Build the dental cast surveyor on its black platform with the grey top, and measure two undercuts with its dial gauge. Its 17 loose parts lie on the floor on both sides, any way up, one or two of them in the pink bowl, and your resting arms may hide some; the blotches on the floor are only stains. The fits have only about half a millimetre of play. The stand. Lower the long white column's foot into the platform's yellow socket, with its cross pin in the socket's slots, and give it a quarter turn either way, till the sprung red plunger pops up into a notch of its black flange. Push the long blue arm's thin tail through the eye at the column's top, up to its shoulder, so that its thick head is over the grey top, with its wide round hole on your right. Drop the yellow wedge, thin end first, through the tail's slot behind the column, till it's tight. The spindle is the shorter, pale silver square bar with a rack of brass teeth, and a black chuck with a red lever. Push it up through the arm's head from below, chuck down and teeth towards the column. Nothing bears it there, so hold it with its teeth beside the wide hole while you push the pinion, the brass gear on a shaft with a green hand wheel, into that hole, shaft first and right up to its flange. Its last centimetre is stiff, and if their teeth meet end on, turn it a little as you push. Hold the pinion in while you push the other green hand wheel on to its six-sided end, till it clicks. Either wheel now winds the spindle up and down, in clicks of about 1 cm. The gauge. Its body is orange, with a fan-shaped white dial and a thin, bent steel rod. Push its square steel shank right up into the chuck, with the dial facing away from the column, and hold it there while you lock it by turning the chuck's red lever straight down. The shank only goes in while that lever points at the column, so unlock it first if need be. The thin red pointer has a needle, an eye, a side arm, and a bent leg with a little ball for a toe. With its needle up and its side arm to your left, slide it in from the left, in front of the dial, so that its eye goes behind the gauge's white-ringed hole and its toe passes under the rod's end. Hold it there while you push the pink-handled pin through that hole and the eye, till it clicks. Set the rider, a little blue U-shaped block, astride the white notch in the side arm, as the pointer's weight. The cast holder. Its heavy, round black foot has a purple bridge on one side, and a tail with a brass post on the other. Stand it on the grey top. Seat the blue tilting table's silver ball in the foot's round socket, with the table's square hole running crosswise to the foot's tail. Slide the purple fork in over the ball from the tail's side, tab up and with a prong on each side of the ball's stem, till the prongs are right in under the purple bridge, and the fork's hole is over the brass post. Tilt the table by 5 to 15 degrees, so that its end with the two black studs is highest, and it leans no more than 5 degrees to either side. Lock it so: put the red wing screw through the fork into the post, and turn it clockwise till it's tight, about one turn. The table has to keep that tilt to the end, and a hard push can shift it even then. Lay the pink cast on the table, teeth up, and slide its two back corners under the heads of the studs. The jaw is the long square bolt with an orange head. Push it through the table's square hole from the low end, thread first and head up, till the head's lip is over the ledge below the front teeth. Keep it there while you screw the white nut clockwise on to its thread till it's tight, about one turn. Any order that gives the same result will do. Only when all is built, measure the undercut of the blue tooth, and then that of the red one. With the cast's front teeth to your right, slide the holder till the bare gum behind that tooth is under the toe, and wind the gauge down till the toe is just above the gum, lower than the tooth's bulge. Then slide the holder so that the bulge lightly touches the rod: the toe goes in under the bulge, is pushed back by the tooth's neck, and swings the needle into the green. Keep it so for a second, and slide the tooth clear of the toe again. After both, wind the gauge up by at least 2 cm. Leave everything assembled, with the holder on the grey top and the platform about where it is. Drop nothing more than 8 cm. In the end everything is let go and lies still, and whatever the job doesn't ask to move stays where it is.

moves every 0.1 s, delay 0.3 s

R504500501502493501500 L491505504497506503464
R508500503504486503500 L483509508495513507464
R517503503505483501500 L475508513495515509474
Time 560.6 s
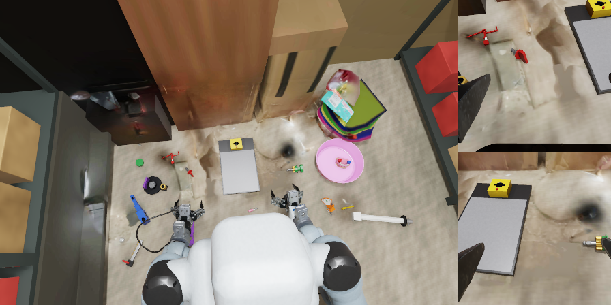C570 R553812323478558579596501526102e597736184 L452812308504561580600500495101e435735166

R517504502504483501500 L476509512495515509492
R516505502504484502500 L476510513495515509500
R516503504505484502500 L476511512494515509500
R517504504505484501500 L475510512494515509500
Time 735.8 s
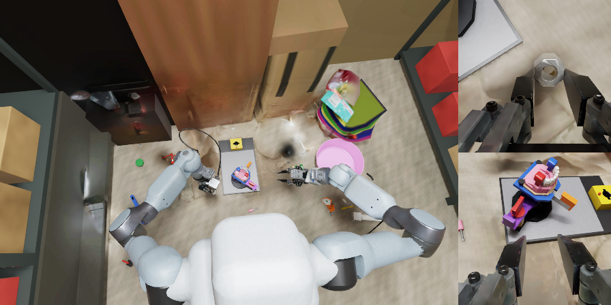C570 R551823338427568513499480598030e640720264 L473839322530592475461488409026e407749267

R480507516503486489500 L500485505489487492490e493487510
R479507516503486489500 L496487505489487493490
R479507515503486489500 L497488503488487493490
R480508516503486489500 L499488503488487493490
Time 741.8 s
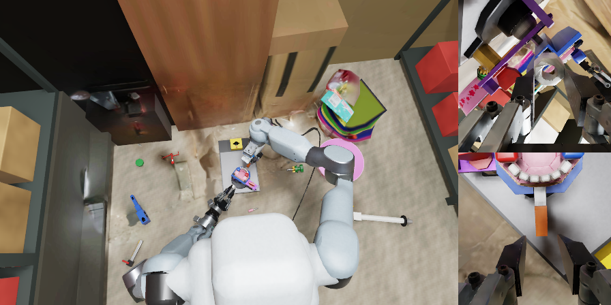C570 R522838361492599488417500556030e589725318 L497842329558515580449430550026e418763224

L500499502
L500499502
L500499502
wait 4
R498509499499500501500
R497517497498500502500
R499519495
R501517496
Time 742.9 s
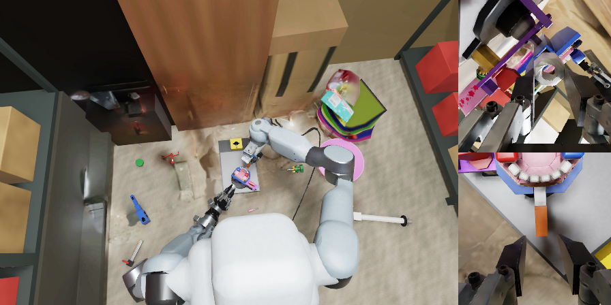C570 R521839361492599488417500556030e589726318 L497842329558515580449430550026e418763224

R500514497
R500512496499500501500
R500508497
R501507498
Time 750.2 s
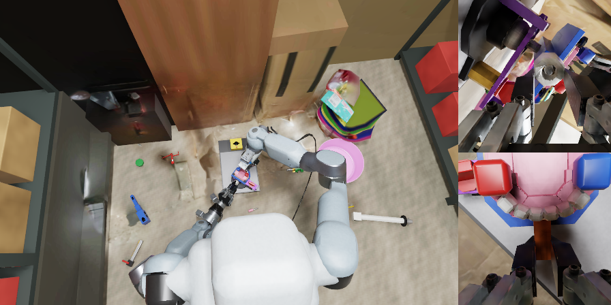C570 R518850356490598486417500556013e585731316 L502843334557516581465416542026e423765227

R498499498 L501499502511503515490
R498500498 L501500502511503515490
R498500498 L501499502511503515490
R498500498 L501499502510503515490
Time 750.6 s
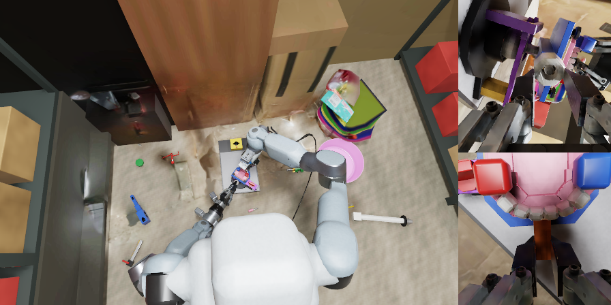C570 R518850356490598486417500556013e585731316 L502843334557517581488405528026e422765229

R498500498 L501499502510503515490e501501500
R498500498 L501499502511504515490e502501500
R498499498 L500499503511503514490
R498499498 L500499503510503515490
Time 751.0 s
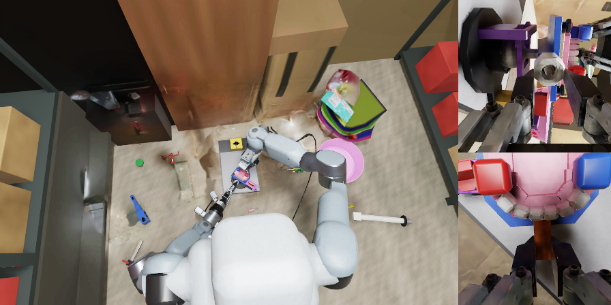C570 R518850356490598486417500556013e585731316 L503843334557517581512402513026e421765230

R498500498 L501500503510503515490
R498500498 L501499503511503515490
R498500498 L500499503511503515490
R498500498 L500499503511503515490
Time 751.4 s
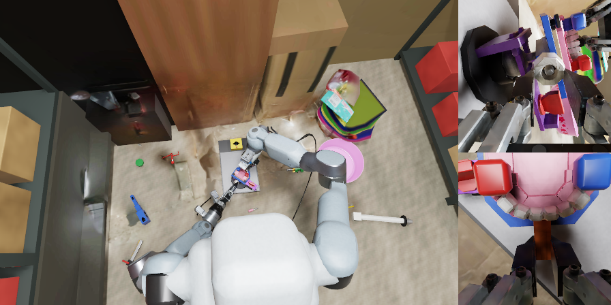C570 R518850356490598486417500556013e585731316 L503843334557517580534406496026e421765231

R498500498 L501499503511503515490
R498500498 L500499503511503515490
R498500498 L500499503510503515490e502501498
R498500498 L500499503510503515490e504502495
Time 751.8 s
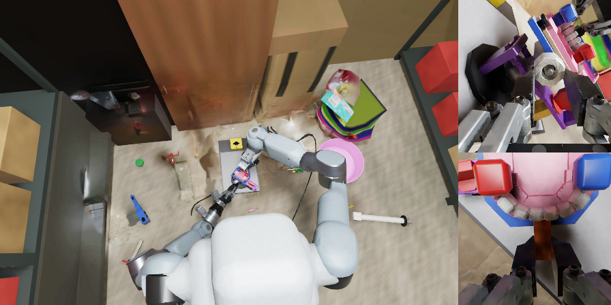C570 R518850356490598486417500556013e585731316 L503843334557517580554418480026e420764233

R498500498 L500498503510501514490
R498500498 L501498503511502514490
R498500498 L501499503511503515490
R498500498 L500499503511503515490e504502494
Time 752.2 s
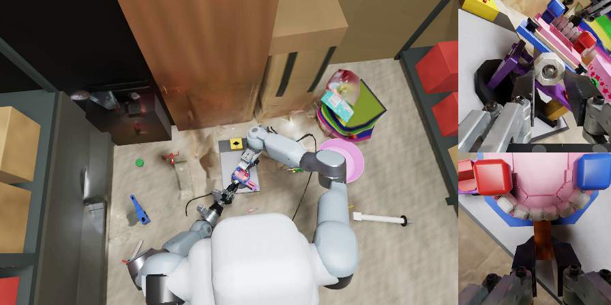C570 R518850356490598486417500556013e585731316 L504844334557518580570437465026e420764233

R498500498 L500498503510503515490e506503490
R498500498 L500498503510502514490
R498500498 L500498503510502514490
R498500498 L500498503511503514490
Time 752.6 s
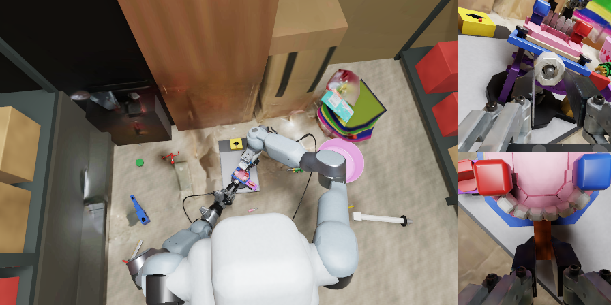C570 R518850356490598486417500556013e585731316 L504844334557518580579462453026e420764234

R498500498 L501498503511503515490e505502494
R498500498 L500499503511503515490e506503492
R498500499 L500498503510501514490
R498500499 L500498503510502514490
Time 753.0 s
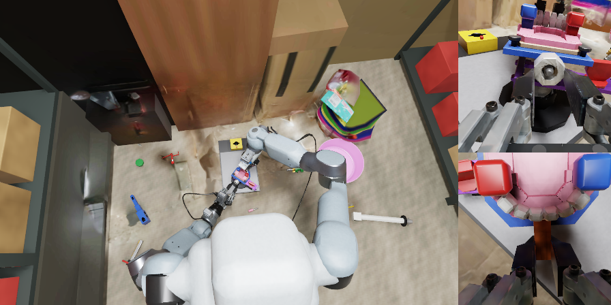C570 R518850356490598486417500556013e585731316 L504845334556518581583488445026e420765233

R498500498 L501498503510503514490
R498500498 L501498503511503515490
R498500499 L501498503511503515490
R498500499 L501498503511503515490
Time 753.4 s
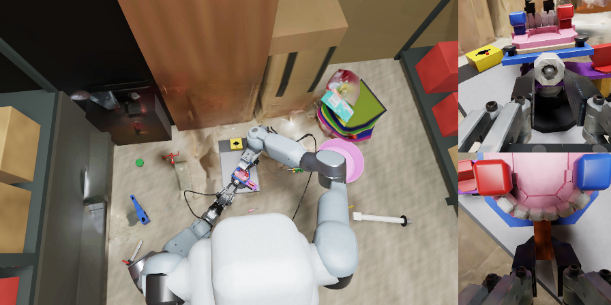C570 R518850356490598486417500556013e585731316 L504845334556518581580515442026e421765231

R498500498 L500498503511503515490
R498500498 L501498503511503515490
R498500499 L501498503511503515490
R498500499 L501498503506501508490
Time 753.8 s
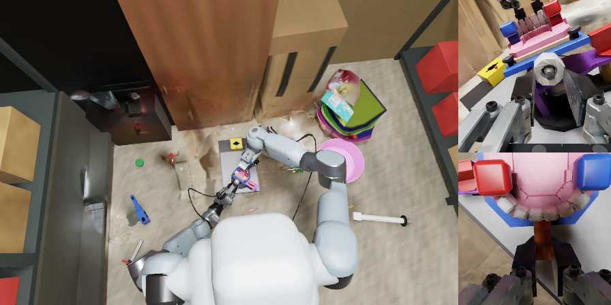C570 R518850356490598485417500556013e585731316 L504845334556517581570542443026e421765232

R498500498 L501498502
R498499498 L501498502
R498499499 L501498502
R498500499 L501498502
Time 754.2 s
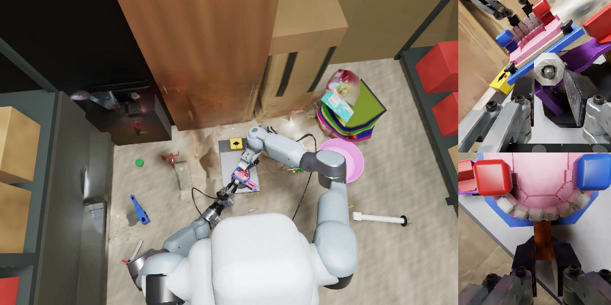C570 R518850356490598485417500556013e585731316 L503846334555517582560559447026e420765233

R498500499 L501498502
R498500499 L501498502
R498500498 L501498502
R498499498 L501498502
R498500499 L501498502
R498500499 L501498502
R498500499 L501498502
R498500499 L501498502
R498500498 L501498502505501507490
R498499498 L501498503509503513490
R498500499 L501498503510503515490
R498500499 L501498503511503515490
R498500499 L501498502511503515490
R498500499 L501498503511503516490
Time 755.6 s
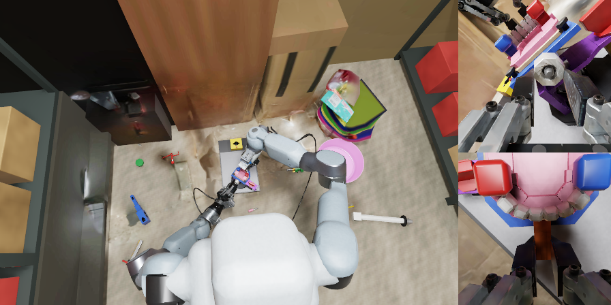C570 R518850356490598485417500556013e585731316 L503846334555517582551571451026e419764233

R498500499 L501498503511503516490
R498500499 L502498503511503515490
R498500499 L502498503511503515490
R498500499 L502498503510503515490
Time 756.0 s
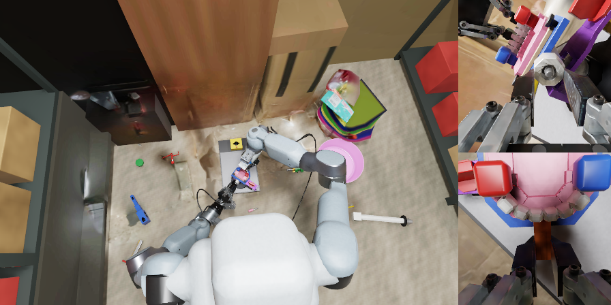C570 R518850356490598485417500556013e585731316 L503846334555517582530587462026e418764235

R498500499 L502498503510503515490
L502498502511503515490
L502498502511503515490
L502498503510503515490
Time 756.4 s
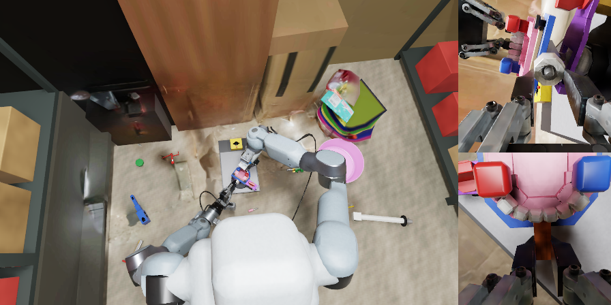C570 R518850356490598485417500556013e585731316 L503846335555516582508597476026e417763237

L502498503510504515490
L502498502511504515490
L502498503511503516490
L503498503511503516490
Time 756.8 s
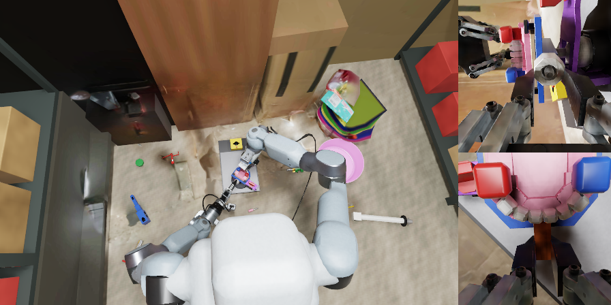C570 R517850355490598485417500556013e585731316 L502846335555516582481598493026e416762239

L503498503510503515490
L503498503510503515490e502501499
L503499503510503515490e503502497
L502499502510502514490
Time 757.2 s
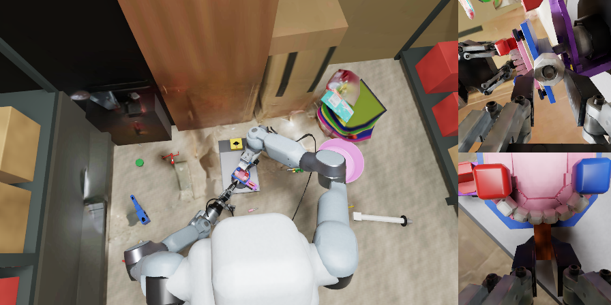C570 R517850355490598485417500556013e585731317 L502846335555516582461592509026e415762241

L502499502510502514490
L502499502510503515490
L503499502510503515490e504502495
L503499503511503515490e506504490
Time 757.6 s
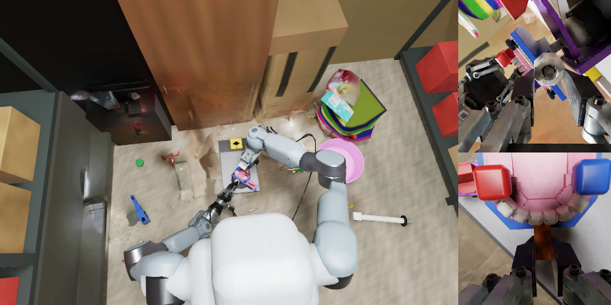C570 R517850355490598485417500556013e585731317 L502846336556516582442578524026e415762240

L502499503510501514490
L502499502510502514490
L503499502510503514490
L502499503510503515490e506504490
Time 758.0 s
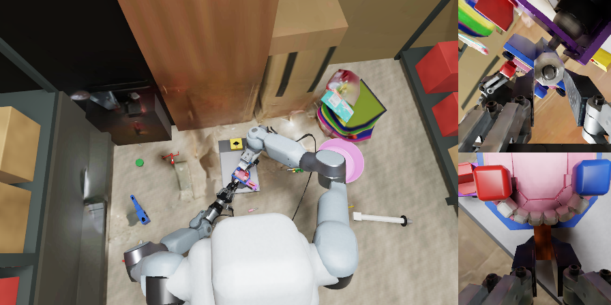C570 R517850355490598485417500556013e585731317 L502845336556515581428557539026e415762240

L502499503510503515490e507505486
L502500503510501514490
L502500503510502515490
L502500503510502515490
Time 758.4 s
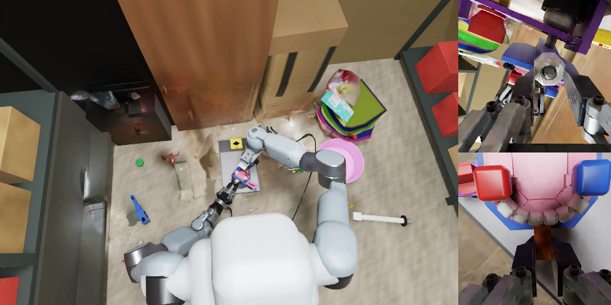C570 R517850355490598485417500556013e585731317 L502845336557515581420532550026e416762239

L502500503510503515490e503502498
L502500502510503515490e502501501
L502500503510502515490
L502500502511503515490
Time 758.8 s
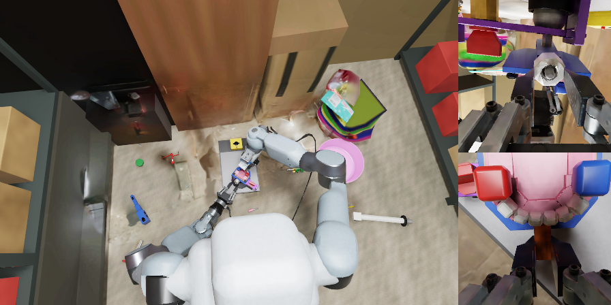C570 R518850355490598485417500556013e585731317 L502844336556515581418506556026e417763238

L502500502511503515490
L503501502511505517490
L503501502506504511490
L502500502502503504490
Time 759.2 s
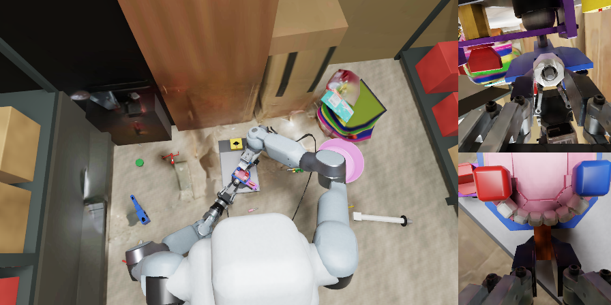C570 R518850355490598485417500556013e585731317 L502844336555515582421480557026e416762242

L502500502
L502500502
L501500502
L501500502
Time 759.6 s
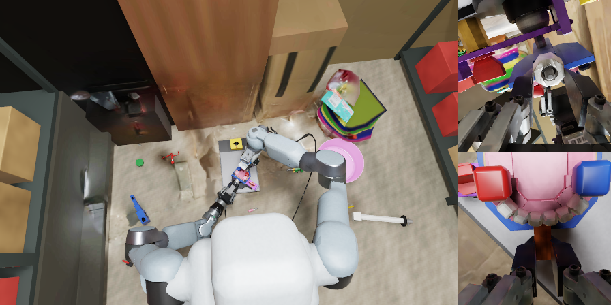C570 R518850355490598485417500556013e585731317 L502844336557515581426466558027e414758255

L501500502
L501500502
L501500502
L501500502
L501500502
L501500502
L501500502
L501500502500500501514
L501500502500500501510
L501500502500500500507
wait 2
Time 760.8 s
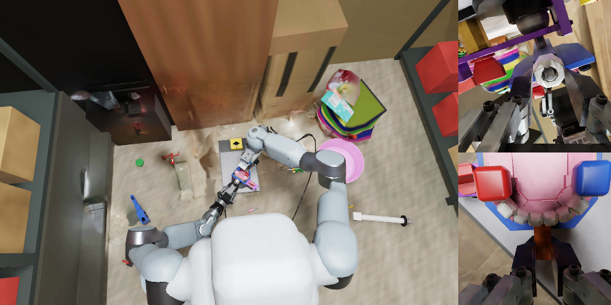C570 R517850355490598485417500556013e584731317 L502844337557516581426466558032e414758255

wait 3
L499499499496499493500
L498498497491497487500
L492497489492497489500
L488496481495498492500e487493496
L488499479495499494500e487493494
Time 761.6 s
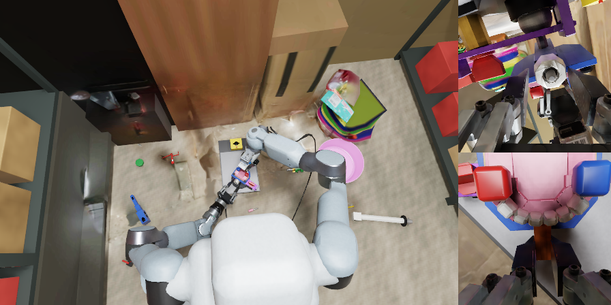C570 R517850355490598485417500556013e584731317 L502844337557515581424473559036e413758255

R501500501 L495499487497500496500
R501500501 L495497491498500497500
R501500501 L494498490498500497500
R502500502 L492499490498499497500
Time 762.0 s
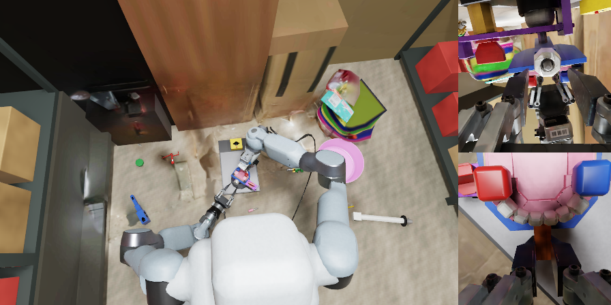C570 R517850355490598485417500556013e584731316 L498843331556515581420486558036e410756252

R502500502 L493499492498498497500
R502500502 L495499492498499497500
R502500502 L494499493498499497500
R502500502 L493499493498499498500
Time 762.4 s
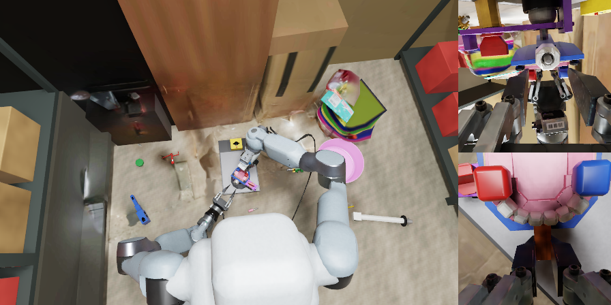C570 R517850355490598485417500556013e584731316 L496842328557515581419491558036e408757244

R502500502 L494499493498499498500e497499487
R501500501 L497499496487496482500
R501500501 L499500498476492465500
L496497500472489458500e519508459
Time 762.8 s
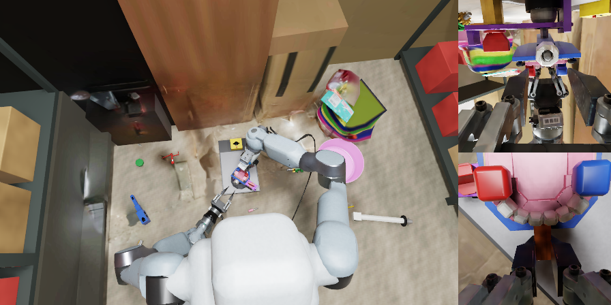C570 R517850355490598485417500556013e584731316 L495842326557515581419495558036e408758236

L496497500472490458500e516506469
L495498500473490459500
L497499499474492461500
L499500499474492462500
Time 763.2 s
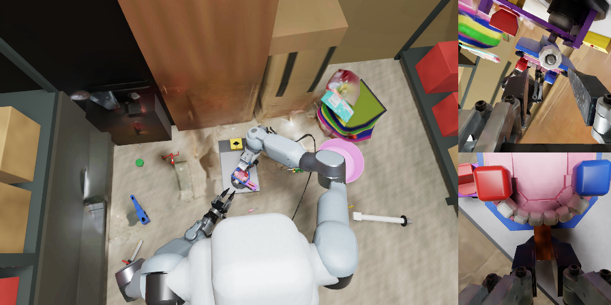C570 R517850355490598485417500556013e584731316 L495843324556516581425551542036e413760224

L498500499473492462500
L499500498473492461500
L499499499474492461500
L500500499473492461500
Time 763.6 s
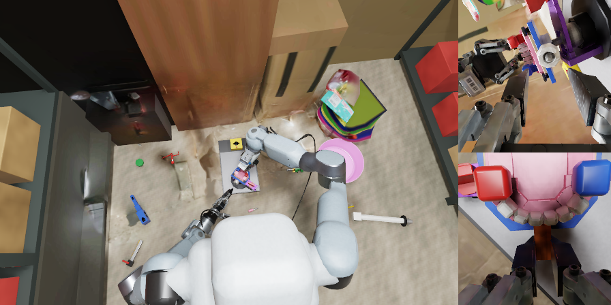C570 R517850355490598485417500556013e584731316 L496843324555516582467594504036e417761218

L499502498473492461500
L499501498473492462500
L499502497473492462500
L499500498474492461500
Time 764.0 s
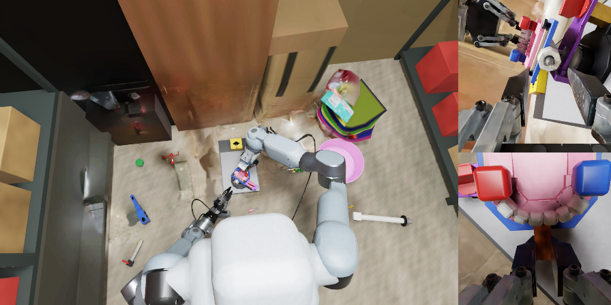C570 R517850355490598485417500556013e584731316 L497842324555516582527589464036e420762215

L500500498473492461500
L500501497485496479500
L501499497497500495500
hold
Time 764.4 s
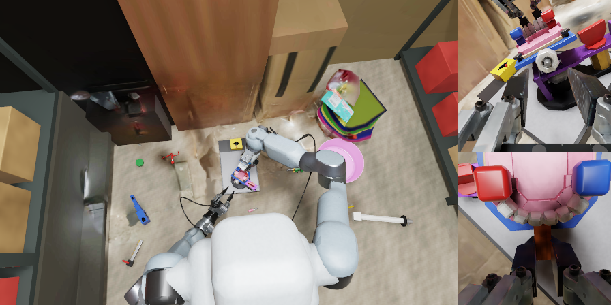C570 R517850355490598485417500556013e584731316 L497841324554517582573538444036e423763212

hold
hold
R501499501500501500514 L487494496498501500500
R501499501500501500510 L473488493497502499500
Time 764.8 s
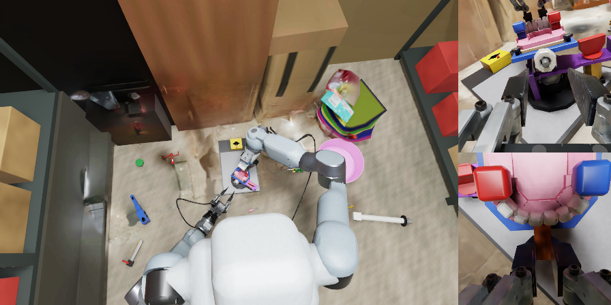C570 R517850355490598485417500556013e584731316 L497841323555518582578525443036e422762211

R500500500500500500508 L466484493497502499500
R499499499 L470482493497502499500
R499499499 L471482493496503499500
L470483493496503498500
R500492501 L469482493497502499500
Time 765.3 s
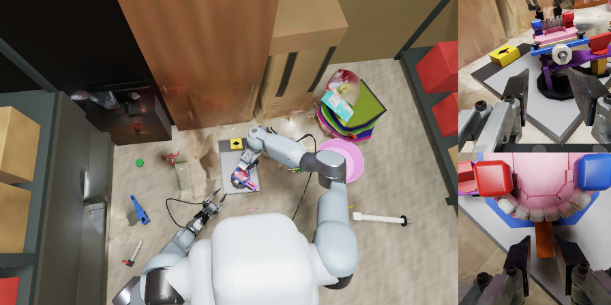C570 R517850355490598485417500556022e585731316 L486836321557520580577521440036e413757209

R500485502 L471483492497502499500
R500480504 L471483492496503498500
R506478499 L470483493496503498500e481477494
R513478493 L469483493497503499500e483477492
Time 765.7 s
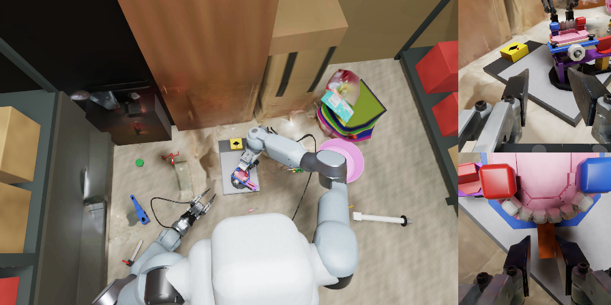C570 R518849355490598485417500556022e586731316 L473829318560523577576516437036e401747208

R518478490 L469484493496502499500
R516484485500501503500 L468484493496502499500
R516489481501502504500 L470483492496502499500
R519494476500502504500 L470484491496503499500e487477496
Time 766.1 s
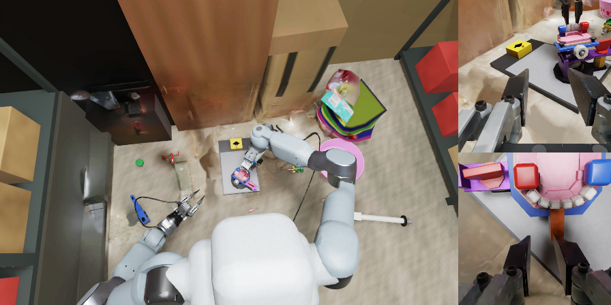C570 R522841353490598485418500557022e593727315 L460823316563526573574510433036e393737206

R500491486500503508500 L470484492497503499500e490480494
R484488499500505511500 L467485494497501499500
R476485506500505512500 L467486493496502499500
R474484509500507513500 L481493494497502500500
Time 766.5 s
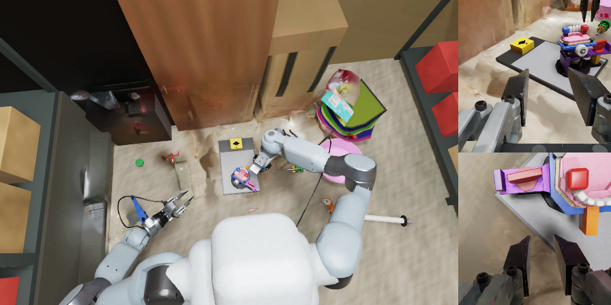C570 R530838347484598487420495560022e606724310 L448815313566529569571504430036e385727207

R470484512500508515500 L493499497e505503490
R478488508500505511500 L501501497e511511485
R480489509501506510500e503500498
R473485511501508513500e503501497
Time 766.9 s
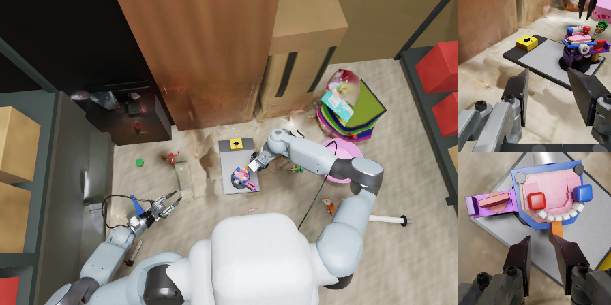C570 R520832349466593489428481567022e610725307 L438811311568531567570501428036e381719207

R480489507500505510500
R479488507500505511500 L501501499e508508490
R473485512500508513500 Le511510488
R480489508500505510500
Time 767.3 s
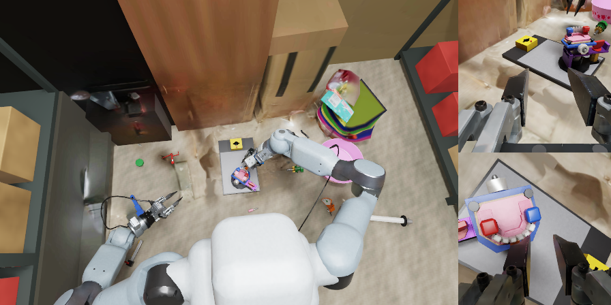C570 R510828353450586495439469573022e611726305 L437811311568530567570501429036e384722203

R480488509500506511500
R473484513500509515500
R474481516501510516500 Le509508492
R478482517501511516500 Le511510490
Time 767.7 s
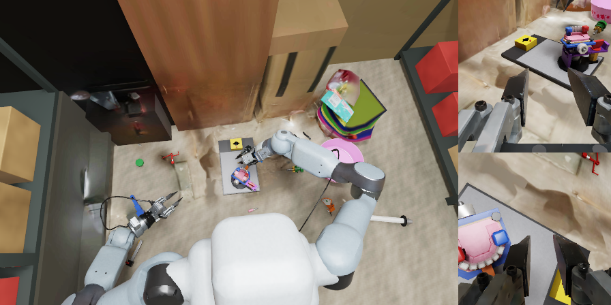C570 R502823357437577500452460578022e612729303 L438811311568530567570501428036e387725201

R484482519500512515500
R489483519500512515500 L499499501
R494482521501512515500
R498483522500513514500 Le508507494
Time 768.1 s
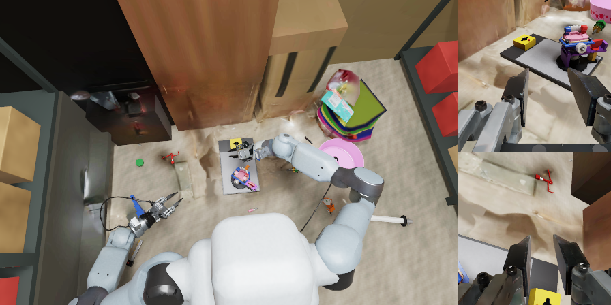C570 R493816364422561513475451583022e612733299 L438811310568531566570500428036e389727198

R504483524500513513500 Le510509492
R508482525500514514500 L499499502
R514484526500515513500 L499499502
R517485526500514512500
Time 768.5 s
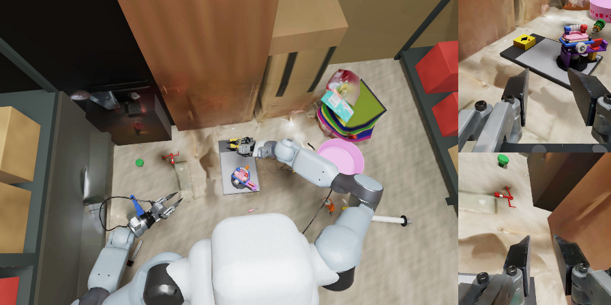C570 R490809373415544528501448585022e612737295 L438811310568531566570500428036e390728197

R519484527500514512500
R520483527500515512500 Le509507494
R513490516500509507500e502501497 Le510509493
R513490515500508507500e501501498 L498499501
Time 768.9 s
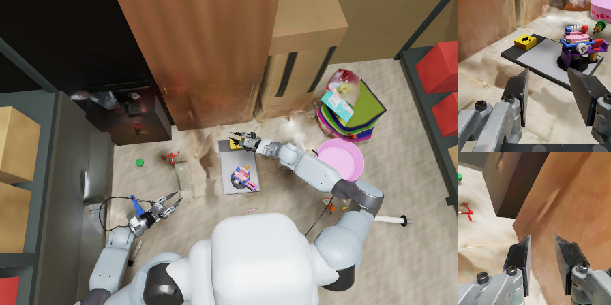C570 R496802384416528547529450582022e613741290 L438811310568531567570500428036e392729196

R518486522500512510500
R513491516500509507500
R513492513500509508500
R519487519500513511500 Le508506495
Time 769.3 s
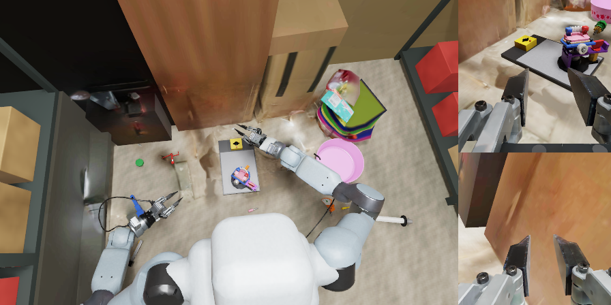C570 R503797393422518560548455575022e614742287 L438811311568530567570501428036e394732195

R527490520499515511500 Le509507495
R528491518500515511500
R516494510500509507500
R517498507499509506500
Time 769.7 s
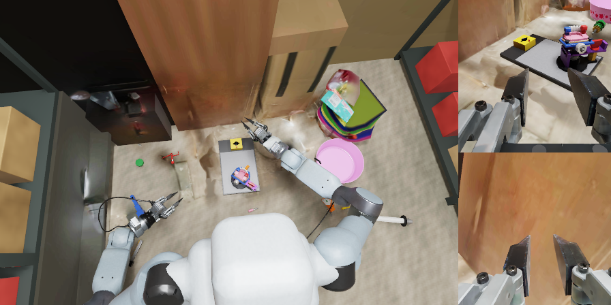C570 R511794400432509573566463565022e613745284 L438811310568530566570500428036e395733194

R528496510499513508500
R521498506500509507500 Le506505497
R520500502500508506500 Le507506496
R529502503499512507500 L499499502
